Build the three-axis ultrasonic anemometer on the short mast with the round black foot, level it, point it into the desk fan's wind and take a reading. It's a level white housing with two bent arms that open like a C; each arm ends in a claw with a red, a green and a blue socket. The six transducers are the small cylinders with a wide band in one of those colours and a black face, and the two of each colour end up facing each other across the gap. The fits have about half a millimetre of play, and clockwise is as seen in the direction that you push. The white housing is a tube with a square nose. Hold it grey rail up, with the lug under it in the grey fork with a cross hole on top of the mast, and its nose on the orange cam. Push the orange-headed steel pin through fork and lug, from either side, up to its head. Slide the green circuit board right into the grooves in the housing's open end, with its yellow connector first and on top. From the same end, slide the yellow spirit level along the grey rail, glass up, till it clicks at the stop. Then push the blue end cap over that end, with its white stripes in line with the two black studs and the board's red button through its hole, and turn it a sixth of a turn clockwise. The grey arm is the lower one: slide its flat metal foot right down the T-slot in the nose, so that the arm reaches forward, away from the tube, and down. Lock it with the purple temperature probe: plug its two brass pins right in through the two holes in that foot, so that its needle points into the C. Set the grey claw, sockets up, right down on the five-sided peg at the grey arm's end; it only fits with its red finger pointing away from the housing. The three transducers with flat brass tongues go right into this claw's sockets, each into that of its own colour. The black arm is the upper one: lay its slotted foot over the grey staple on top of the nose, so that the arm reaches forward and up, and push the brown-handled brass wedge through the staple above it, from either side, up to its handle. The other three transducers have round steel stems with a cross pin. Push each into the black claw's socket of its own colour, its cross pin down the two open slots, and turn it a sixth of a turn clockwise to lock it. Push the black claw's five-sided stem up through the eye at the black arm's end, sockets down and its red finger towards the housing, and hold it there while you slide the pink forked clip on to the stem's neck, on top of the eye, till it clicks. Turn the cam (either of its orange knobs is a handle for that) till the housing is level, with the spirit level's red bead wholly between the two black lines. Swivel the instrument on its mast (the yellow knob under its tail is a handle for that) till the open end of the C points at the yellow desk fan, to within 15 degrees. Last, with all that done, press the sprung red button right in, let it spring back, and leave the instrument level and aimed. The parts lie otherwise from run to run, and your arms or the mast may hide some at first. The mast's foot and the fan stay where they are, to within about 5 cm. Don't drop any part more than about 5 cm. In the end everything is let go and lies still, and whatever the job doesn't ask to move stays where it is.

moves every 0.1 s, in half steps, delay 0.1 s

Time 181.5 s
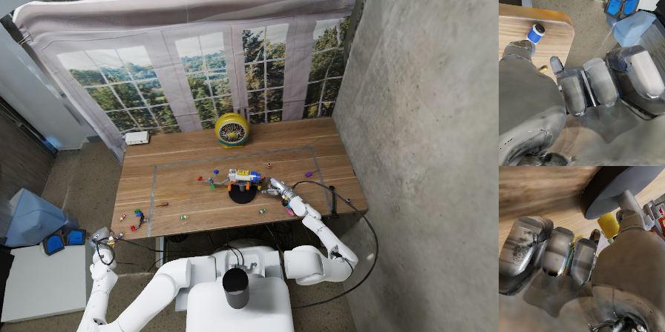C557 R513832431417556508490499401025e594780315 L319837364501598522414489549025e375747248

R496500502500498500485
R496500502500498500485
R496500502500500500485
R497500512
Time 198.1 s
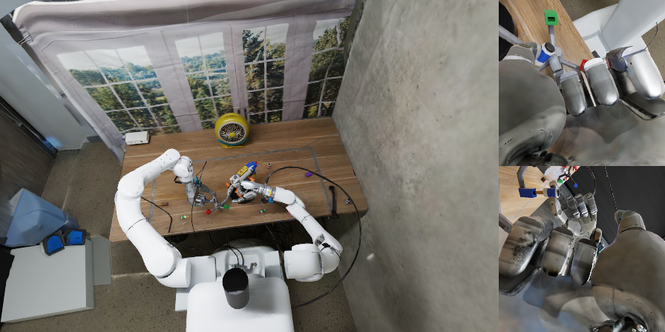C557 R475793395419524446557513419029e582785328 L450816406586549491454570445013e390711360

hold
L500498502498502502490
L500498502496504504490
L500500504
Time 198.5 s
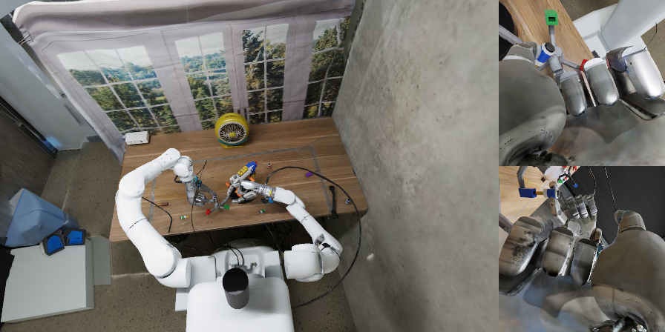C557 R475793395419524446557513419029e582785328 L450816407586550490453569445013e391710361

L498504504e523480511
L498506502e521476509
L494504504
L494502506
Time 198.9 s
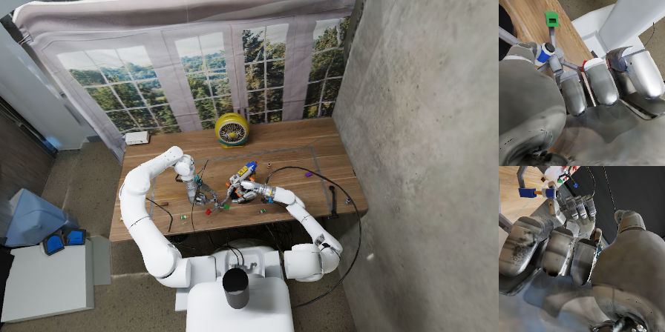C557 R475793395419524446557513419029e582785328 L450816407586550488453568445013e395708363

L498502502
L500502502
L500504502e514488505
L500504500e516486507
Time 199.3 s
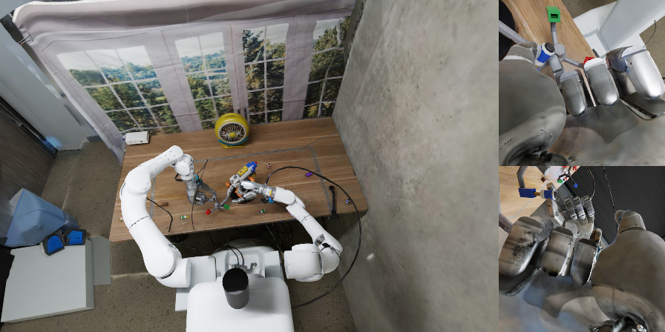C557 R475793395419524446557513419029e582785328 L450816408586550489453568445013e395708363

L494504502
L494502504
L498502504
L500506504
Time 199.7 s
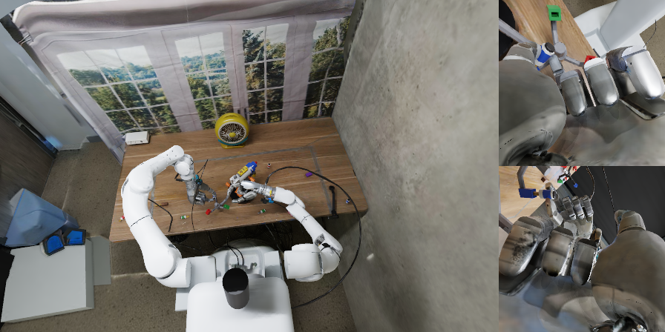C557 R475793395419524446557513419029e582785328 L449817409586551489452568445013e398707364

L500510508e517498509
L502510508e521498509
L496506506
L496504502
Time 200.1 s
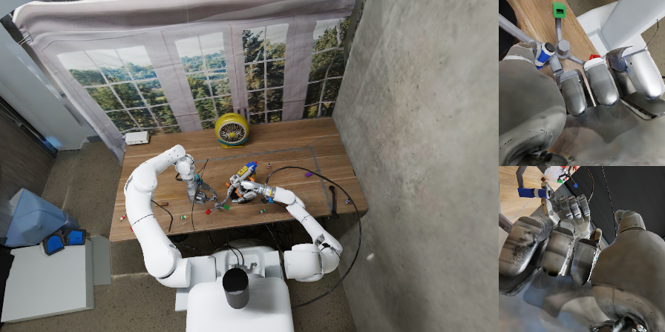C557 R475793395419524446557513419029e582785328 L450818410586550489453569445013e400707366

L498502502
L500504502
Le514492505
L502502500e514490505
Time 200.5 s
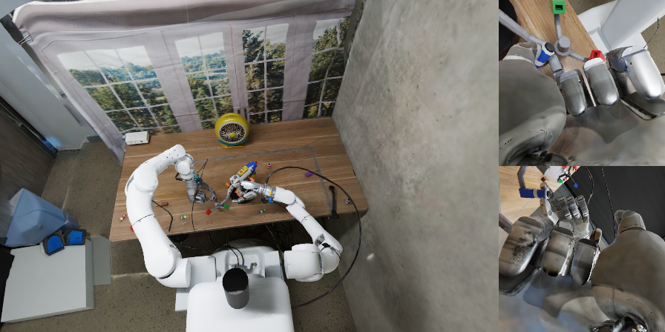C557 R475793395419524446557513419029e582785328 L449819411586550489453568445013e401707366

L496502502
L496504504
L500504504
L500504502
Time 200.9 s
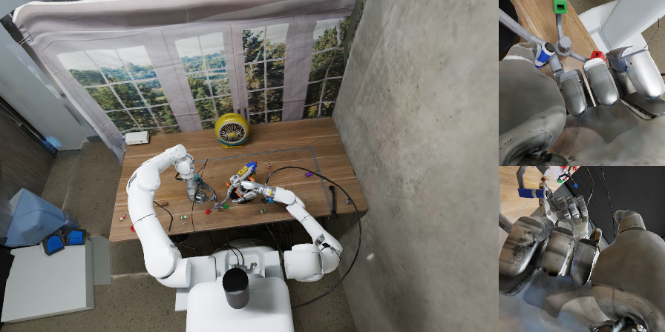C557 R475793395419524446557513419029e582785328 L449819411586551489452568445013e403707367

Le510494503
Le508492502
L500500500
hold
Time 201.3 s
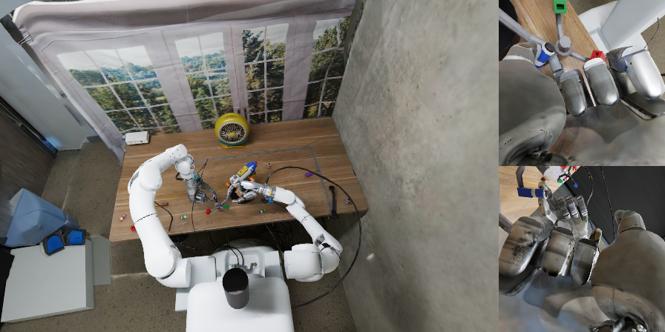C557 R475793395419524446557513419029e582785328 L449820411586550488452568445013e404706367

hold
hold
L500500500500500500514
L500500500500500500511
L500500500500500500509
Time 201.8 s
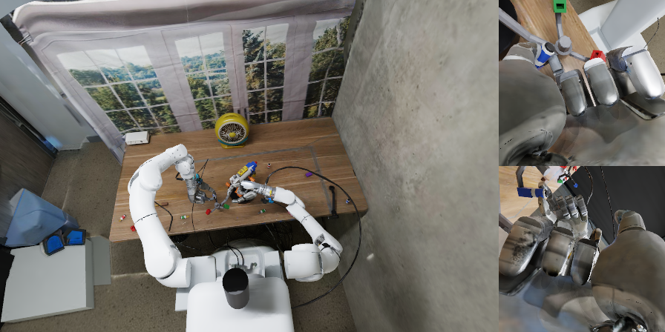C557 R475793395419524446557513419029e582785328 L449820411585551488452568445016e404706367

hold
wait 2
R523482489
R543464479
R557460477
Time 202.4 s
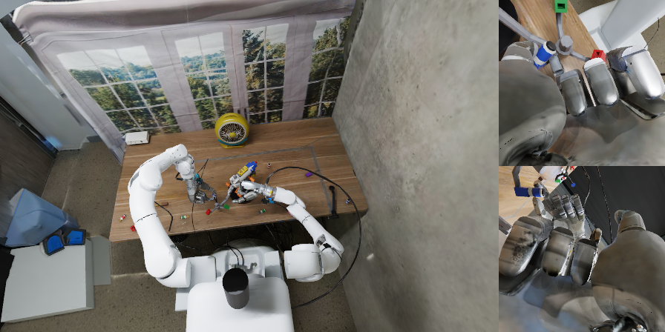C557 R476790394419523446558513419029e584784327 L449820411585551488452568445019e404706367

R564480476
R568498472
R566508472
R543506483 Le514488503
